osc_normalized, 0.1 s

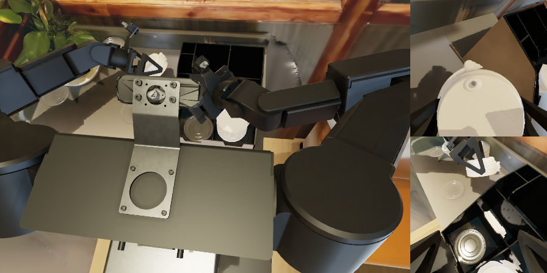R 428 11 188, 44 66 -61, 83 -56 -1, 98. L 554 181 120, 25 -74 -63, -58 -64 51, 89. Base. Camera 56 -84 773, 39 11 -92, 12 -99 -7

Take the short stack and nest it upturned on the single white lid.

[0.011, 0.025, 0.005, 0.066, -0.074, 0.034, -0.99, -0.054, -0.017, 0.056, -0.105, 0.026, 0.003, -0.71, 0.000, 0.000, 0.000]
